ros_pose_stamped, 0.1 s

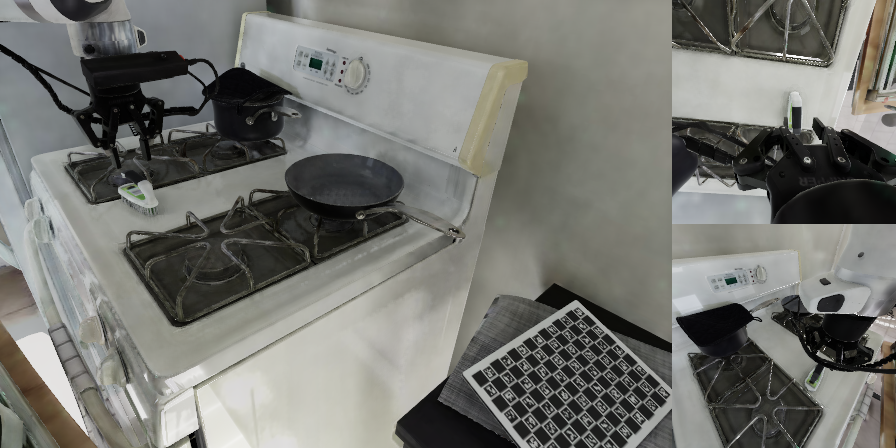R 369 241 99, 0 -1 -100, -100 9 0, 48. Camera 62 -462 403, 66 53 -53, 64 -77 4
pose: {position: {x: 0.3689, y: 0.2413, z: 0.0994}, orientation: {x: 0.676, y: -0.737, z: 0.003, w: 0.006}}
gripper: {position: 0.0479}

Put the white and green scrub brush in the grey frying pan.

pose: {position: {x: 0.3679, y: 0.2452, z: 0.1005}, orientation: {x: 0.679, y: -0.734, z: -0.001, w: 0.000}}
gripper: {position: 0.0481}
